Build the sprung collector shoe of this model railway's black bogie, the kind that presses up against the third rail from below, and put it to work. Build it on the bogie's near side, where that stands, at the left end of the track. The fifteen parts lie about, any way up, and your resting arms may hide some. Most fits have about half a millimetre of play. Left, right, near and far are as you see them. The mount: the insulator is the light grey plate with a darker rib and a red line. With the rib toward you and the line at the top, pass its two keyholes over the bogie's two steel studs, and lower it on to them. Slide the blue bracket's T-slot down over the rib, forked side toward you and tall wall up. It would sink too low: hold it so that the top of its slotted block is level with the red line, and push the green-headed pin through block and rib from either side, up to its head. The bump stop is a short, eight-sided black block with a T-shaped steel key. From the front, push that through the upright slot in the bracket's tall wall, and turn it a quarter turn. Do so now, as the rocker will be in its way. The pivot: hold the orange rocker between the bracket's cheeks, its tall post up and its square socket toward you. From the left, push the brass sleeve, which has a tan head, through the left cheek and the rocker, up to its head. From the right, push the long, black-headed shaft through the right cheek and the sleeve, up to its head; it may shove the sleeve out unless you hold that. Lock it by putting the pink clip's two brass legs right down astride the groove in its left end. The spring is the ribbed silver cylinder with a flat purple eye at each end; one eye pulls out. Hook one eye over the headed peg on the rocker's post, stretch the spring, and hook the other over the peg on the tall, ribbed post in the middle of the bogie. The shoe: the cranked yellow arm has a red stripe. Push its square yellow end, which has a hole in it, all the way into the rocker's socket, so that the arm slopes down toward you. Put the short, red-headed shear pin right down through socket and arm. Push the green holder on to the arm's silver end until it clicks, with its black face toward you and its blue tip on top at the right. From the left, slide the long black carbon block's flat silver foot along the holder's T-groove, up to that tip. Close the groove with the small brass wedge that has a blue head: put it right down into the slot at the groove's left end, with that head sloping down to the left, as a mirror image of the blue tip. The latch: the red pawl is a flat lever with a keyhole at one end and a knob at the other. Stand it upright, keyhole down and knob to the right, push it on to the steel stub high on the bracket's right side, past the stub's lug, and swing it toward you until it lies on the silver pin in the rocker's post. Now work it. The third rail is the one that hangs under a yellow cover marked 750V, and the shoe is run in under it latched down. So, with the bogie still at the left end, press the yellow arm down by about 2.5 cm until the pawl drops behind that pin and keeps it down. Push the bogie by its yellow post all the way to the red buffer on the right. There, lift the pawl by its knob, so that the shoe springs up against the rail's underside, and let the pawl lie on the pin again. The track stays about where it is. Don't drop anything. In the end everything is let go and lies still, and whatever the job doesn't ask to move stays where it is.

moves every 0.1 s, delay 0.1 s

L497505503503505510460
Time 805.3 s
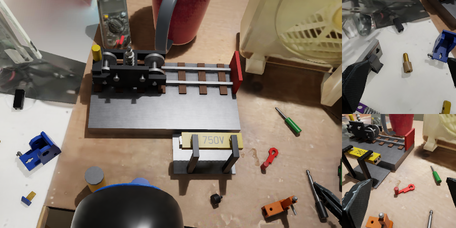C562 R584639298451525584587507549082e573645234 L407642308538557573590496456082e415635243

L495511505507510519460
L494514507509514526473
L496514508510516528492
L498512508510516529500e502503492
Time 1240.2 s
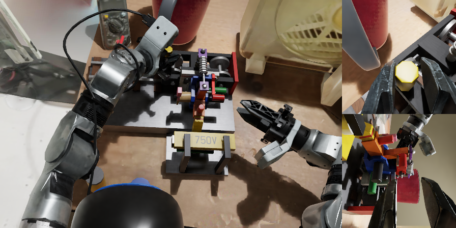C562 R545642333415501552500400502025e575633274 L514651370560550562572501431024e469630300

L511498494500504499500
L511498494500504499500
L511499494500504499500
L511498494500504499500
L511498494500504499500
L511499494500504499500
L511498494500504499500
L511498494500504499500
L511498494500504498500
L511498494500504499500
L511498494500504499500
L511499494500504499500
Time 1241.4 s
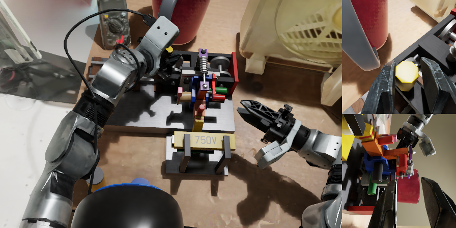C562 R545642333415501552500400502025e575633274 L514651371559550563572501431024e469630300

R500501507498504500500 L511498494500504499500
R500503513497508499500 L510498495500504499500
R501502516492511502500 L511498494500504499500
R503500516488511503500 L510498495500504499500
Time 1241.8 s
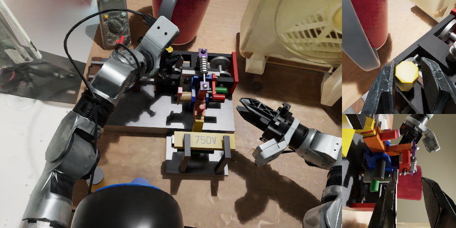C562 R545644335418504557498400505025e575632273 L514651371559550563572501431024e469630300

R502496511483508505500 L510498495500503499500
R502495506481506505500 L510499495500503499500
R500494501480502505500 L511498494500504499500
R498495498479499504500 L511498494500504499500
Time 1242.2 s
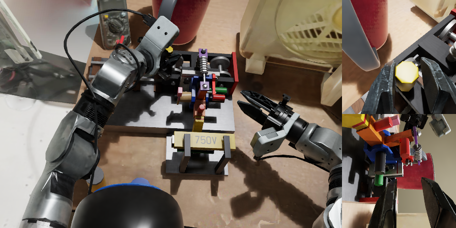C562 R546643338423514562502403524025e576629272 L514651371559550563572501431024e469630300

R498495498479497504500 L511498494500504499500
R500497497478496503500 L511498494500504499500
R500496496477495503500 L511498494500504499500
R499494493477494503500 L511498494500504499500
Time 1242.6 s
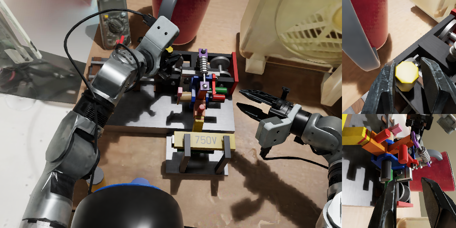C562 R545642337420528553502413549025e575626273 L514651371559550563572501431024e469630300

R498492491480494504500 L510498494500504498500
R497492490483494504500 L510498495500504498500
R498494494491496503500 L509498495500503498500
R499495498497499502500 L508499496
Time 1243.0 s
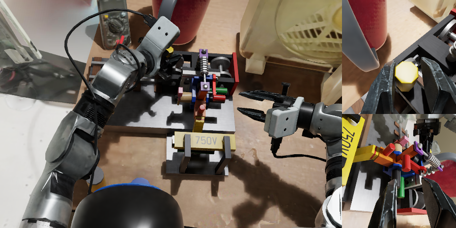C562 R544641334416536540501427568025e575624274 L514651370560550562572501430025e469630300

R500496500 L508499496
R500497501 L508499496
R500497501 L508499496499503499500
R500497501 L508499496499503499500
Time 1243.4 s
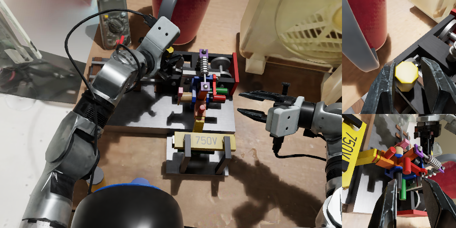C562 R544640333415536539501428570025e575624274 L514651370560550563572502430025e469630300

R500497501 L507499496
R500498501 L507499496
R501498501 L507499496
R501498501 L507499496
L507499496
L507499496
R500498501 L507499496
R500498501 L507499497
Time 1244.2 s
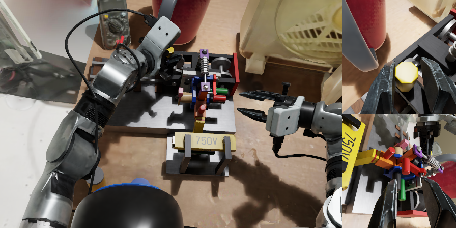C562 R544640333415536539501428570025e575624274 L515651370560550562571501430025e469630300

L507499497
L506499497
L506499497
L506499497
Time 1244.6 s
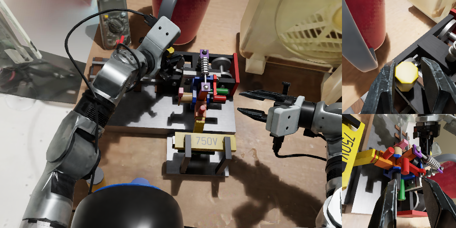C562 R544640334415536539501428569025e575624274 L515651370560551562571501430025e469630300

L506499497
R495503502 L505499497
R491506503 L504498498500501499500
R486510503 L503498498
R485513503 L502498499
R490510502 L502498499
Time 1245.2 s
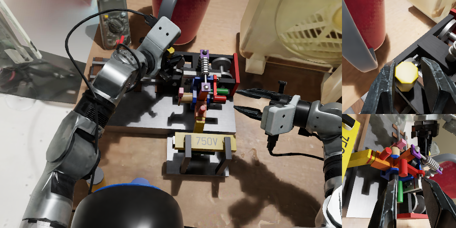C562 R542641335416535541503427568025e575624274 L515651370560550562571501430025e469630300

R491507502 L502498499
R491505502 L502498499
R490506502 L502498499
R491506502 L502498499
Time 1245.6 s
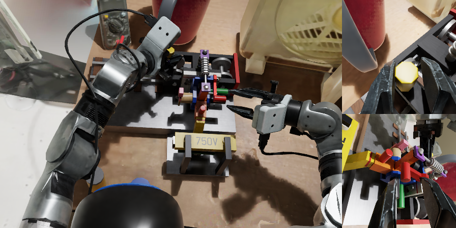C562 R539643336416535541503427568025e574625275 L515651370561550562571501430025e469630300

R492505502 L502498499
R492505502 L502498499
R492505502 L502498499
R493505501 L502498499
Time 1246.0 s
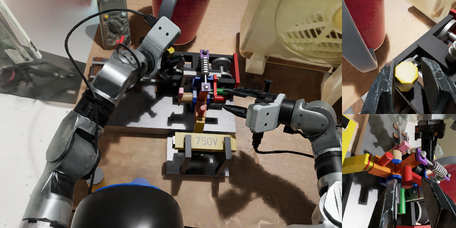C562 R537644337416535541503427568025e574625276 L515651370561550562571501429025e469630300

R495504500499499500474 L502498499
R496503499499499500474 L502498499
R497502500499499500488 L502498499
R497502500499499501489 L502498499
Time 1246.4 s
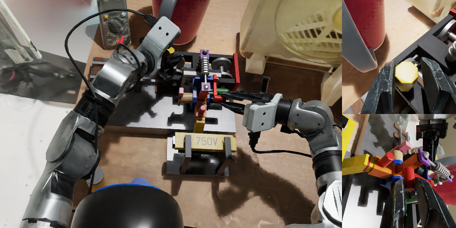C562 R536644338416536540502427569011e574625276 L515651370561550561571501429025e469630300

R497502500499499501489 L502498499
R496501499499499501489 L502498499
R496502499 L502498499
R496502499 L502498499
R498502500 L502498499
R498502500 L502498499
R498502500 L502498499
R497502499 L502498499
R497502499 L502498499
R497502500 L502498499
R498502500 L502498499
R498502500 L502498499
R498502500 L502498499
R498502500 L502498499
R497502500 L502498499
R498498500491499501490 L502498499
R498495500483499501490 L502498499
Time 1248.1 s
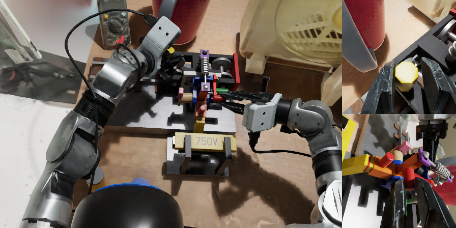C562 R536644338416536540502428570011e574625277 L515651370561550561571501429025e469630300

R498493501478500501490 L502498499
R498492501477500502490 L502498499
R499492502476500502490 L502498499
R499492503476500502490 L502498499
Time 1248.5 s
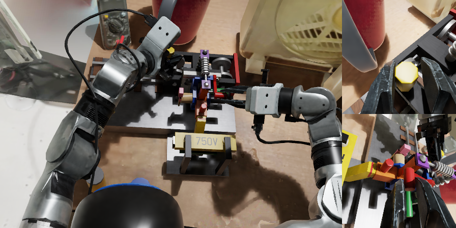C562 R536642338416545530502447585011e572623279 L515651370561550561571501429025e469630300

R499495502484500502490 L502498499
R499498501493501502490 L502498499
L502498499
L502498499
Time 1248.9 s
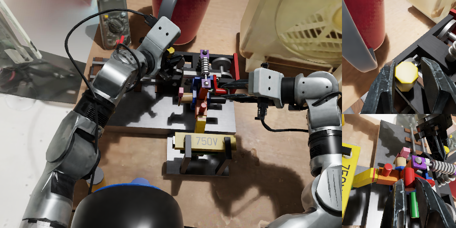C562 R536640339415547523504463593011e570622282 L515651370561550561571501429025e469630300

L502498499
L502498499
L502498499
L502498499
L502498499
L502498499
L502498499
L502498499
L502498499
R499502499504499500490 L502498499
R499503498509499499490 L502498499
R498505498512499499490 L502498499
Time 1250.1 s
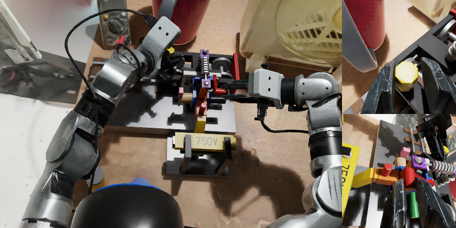C562 R536640338415546524504460592011e571622282 L515651370561550561571501429025e469630300

R498505498513499499490 L502498499
R498503498509499499515 L502498499
R498502499504499499515 L502498499
R500501500501499499512 L502498499
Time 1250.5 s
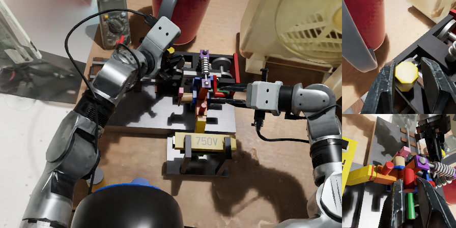C562 R535642338414543529504450586019e572623279 L515651370561550561571501429025e469630300

R503500500 L502498499
R504500500 L502498499
R504499499 L502498500
R504499499 L501498500
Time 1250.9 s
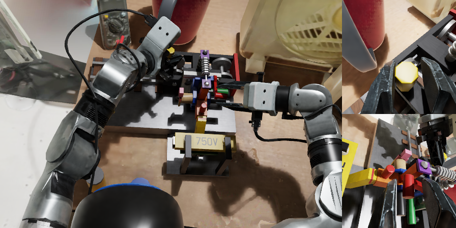C562 R534642338414543528503450586025e572624280 L515651370561550561571500429025e469630300

R504499499
R504499499
R504499499
R503500500
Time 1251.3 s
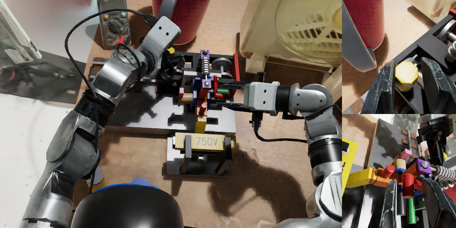C562 R534642338414543528503450586025e572623279 L515651370561551561571500429025e469630300

R503500500
R503499500
R503499500
R503500500
R503499500
R503499500
R503499500
R503499500
R503499500
R506498499 L500499501501500500521
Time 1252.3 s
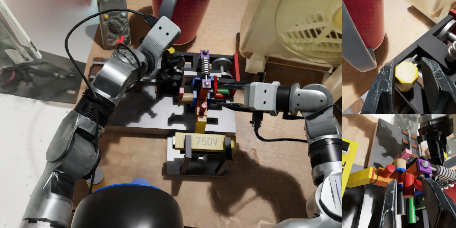C562 R534642338414543528503450586025e572623279 L515651370561551561571500429025e469630300

R510496497 L500499501501500500521
R513494497 L496499504501498501512
R513493497 L493500506
R516491496 L492501506
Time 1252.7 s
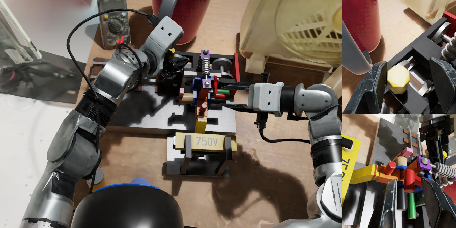C562 R536641337414544527502450586025e572623279 L517650369563550560569499428044e470629300

R520490494 L490505506500497502500
R523489494 L486505501499497502500
R523489494 L482502497499496502500
R524488493 L477496493499496503500
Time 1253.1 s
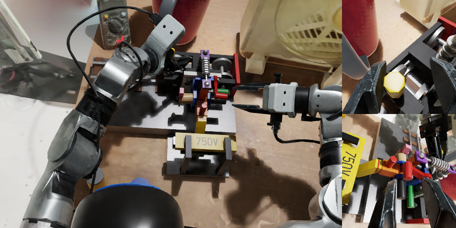C562 R542638335414544527502450586025e573623278 L518648368565548559568499426045e469629300

R524488493 L472490492499496502500
R517491495 L468484492500496502500
R510495498 L465482492499496502500
R505499499 L463481493499495502500
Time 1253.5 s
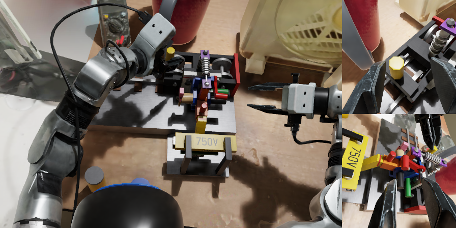C562 R548635333414543528503449586025e573622278 L512642363566548558566499425046e461631301

R504500499 L461481494499494502500
R504500499 L471488498499495501500
R504500499 L480497503499495502500
R504499499 L485504507499494501500
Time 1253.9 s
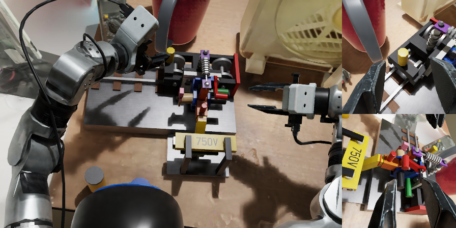C562 R548635333414543528502449586025e572621278 L505635360566549557566500425046e455628300

R504499499 L484505509499493502500
R504499499 L484506509499493502500
R504499499 L483506509499493502500
R504499499 L483506510499493501500
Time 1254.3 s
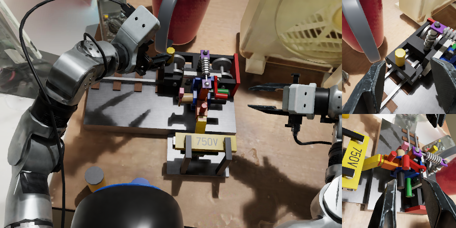C562 R548635333414543528502449586025e572621278 L505635359566549557565499424046e455628300

R504499499 L483506510499493501500
R504499500 L483506510499493502500
R504499500 L483506510499492502500
R504499500 L483506510500492502500
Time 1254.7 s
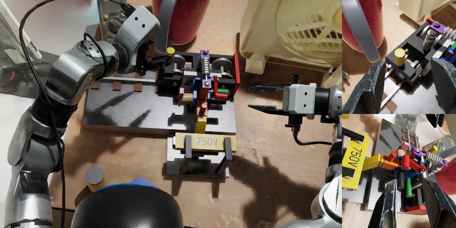C562 R548635333414543528502449586025e572621278 L505635359566549557565499424046e455628300

R504500499 L483506510500493502500
R503499499 L484505509500493501500
R502499499 L483506510499493501500
R503499500 L483506510499493501500
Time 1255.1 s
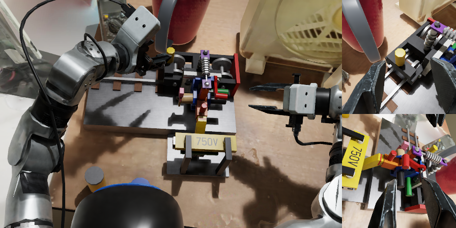C562 R548635333414543528502449586025e572621278 L505635359566549557566500424046e455628300

R503500500 L483506510499493501500
R503499500 L483506510499493501500
R502500499 L483506510499493501500
R502500499e502504498 L483506510499493501500
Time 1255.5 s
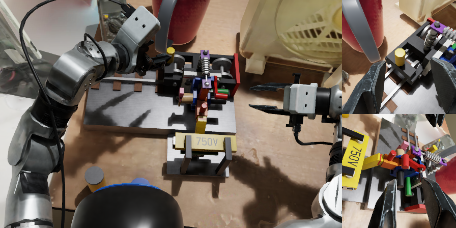C562 R548635333414543528503449586025e572621278 L505635359566549557565500424046e455628300

R502500499 L483506511499492502500
R502500499 L483506511499492502500
R502500499 L486505509500494501500
R502499500 L488504507500495501500
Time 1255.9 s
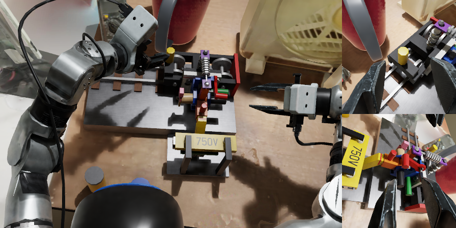C562 R548635333414543528503449586025e572620278 L504636360565549558567499426046e455628300

L488503506500495501500
Re501505499 L489502506500496501500
Re502505499 L489503506500496501500
Re502505499 L489504506500495501500
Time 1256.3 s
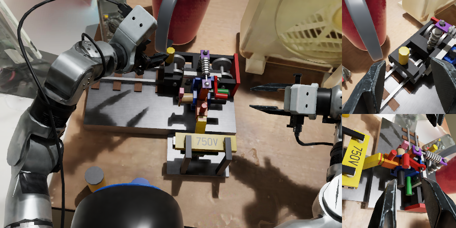C562 R549635333414543528502449586025e572620278 L504636360565549558567499426046e454628300

Re502505499 L489504507500495502500
Re502505499 L489504507500495501500
Re502505499 L489504506500496501500
Re502505499 L489504506500496501500
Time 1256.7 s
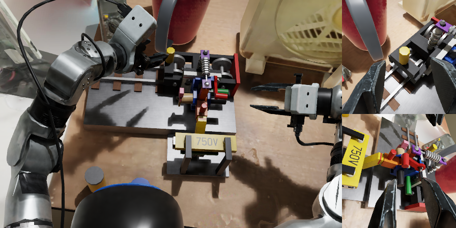C562 R549635333415544528503449586025e572620278 L504636360565549558567499426046e454628300

Re502505499 L490503506500496501500
Re502505499 L490503506500495502500
L489504506500495502500
L490504506500496502500
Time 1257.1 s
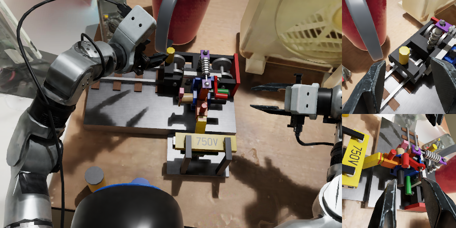C562 R549635333415544528503449586025e572620278 L504636360565549558567499426046e454628300

L490503506500496501500
L490503506500496501500
L489503507500495501500
L489503507500495501500
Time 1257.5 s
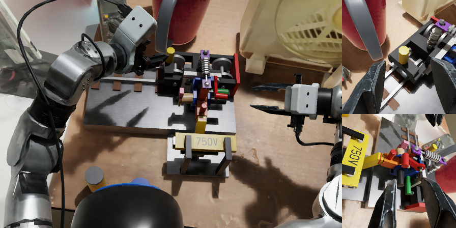C562 R549635333415544528503449586025e572620278 L504636360565549558567499426046e454628300

L489503507500495501500
L489503507500495501500
L489503507500496501500
L492503505500497501500
L492503505500497501500
L493503504500497502500
